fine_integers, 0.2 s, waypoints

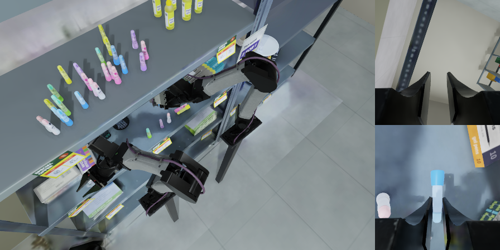R 312 -19 82, 65 38 -65, 75 -44 49, 13. L 152 459 151, 9 82 -56, -91 -16 -38, 24. Camera -228 296 967, 37 -31 -87, -64 -77 0
31223,-1869,8153,22749,16197,12743,1349,15188,45946,15074,-18363,12503,5586,2362

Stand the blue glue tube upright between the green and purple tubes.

30731,-1430,7464,20454,18412,10686,0,15200,45941,15062,-18364,12507,5572,2304
